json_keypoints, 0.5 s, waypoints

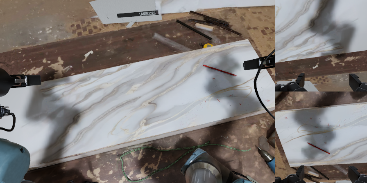R 390 -376 398, 43 2 -90, -7 100 -1, 87. L 377 360 422, 49 -2 -87, 2 100 0, 88. Camera 76 25 934, 42 -1 -91, -7 -100 -2
{"right": {"points": [338.1, -378.7, 506.3, 393.8, -430.0, 398.8, 386.7, -323.0, 397.6]}, "left": {"points": [317.6, 362.0, 526.9, 378.1, 414.0, 422.3, 375.5, 306.4, 422.7]}}

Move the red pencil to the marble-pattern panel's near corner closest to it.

{"right": {"points": [492.7, -387.6, 376.6, 546.3, -422.0, 261.7, 476.6, -340.8, 254.9]}}
